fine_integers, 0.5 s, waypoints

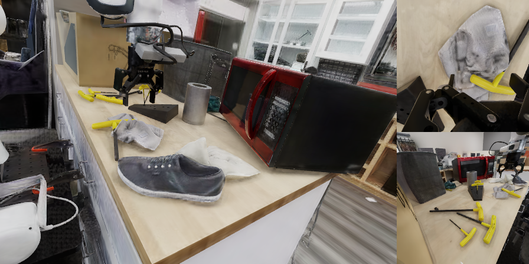R 390 -71 104, 3 0 -100, -99 -15 -3, 87. Camera 136 -652 294, 62 69 -37, 78 -59 19
39045,-7096,10378,-23606,20338,-362,8690

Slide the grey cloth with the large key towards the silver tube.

38353,-10751,7702,-23985,20233,-16,8751
